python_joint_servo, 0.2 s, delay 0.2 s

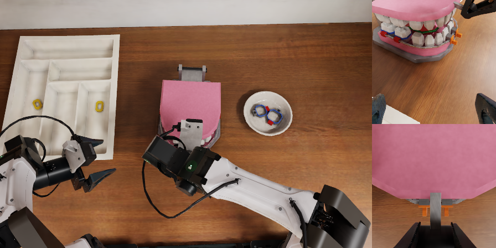R joints 57 96 67 -45 28 57, 259 9 127, 53 -4 -85, -8 -100 0, 26. L joints 30 83 45 -62 62 103, 243 222 148, 38 -80 -45, -90 -43 -1, 81. Camera 32 30 906, 36 -2 -93, -3 -100 1
right.servo_j([1.002, 1.672, 1.177, -0.779, 0.492, 1.001])
right.gripper.move(0.026)
left.servo_j([0.532, 1.451, 0.791, -1.076, 1.088, 1.792])
left.gripper.move(0.081)

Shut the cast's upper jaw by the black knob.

right.servo_j([0.989, 1.702, 1.120, -0.703, 0.466, 0.994])
right.gripper.move(0.016)
left.gripper.move(0.082)
